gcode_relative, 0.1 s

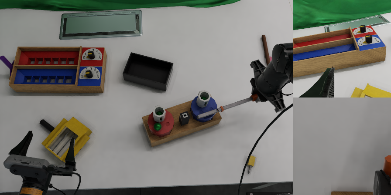R 295 -284 113, 2 0 -100, -96 -29 -2, 17. L 180 272 165, 96 -13 -23, -17 -97 -16, 100. Camera -13 15 858, 39 2 -92, -4 -100 -4

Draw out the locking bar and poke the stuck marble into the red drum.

T1 G91 G1 X-1.2 Y10.9 Z6.0 A-0.2 B-4.0 C5.5 S2.6
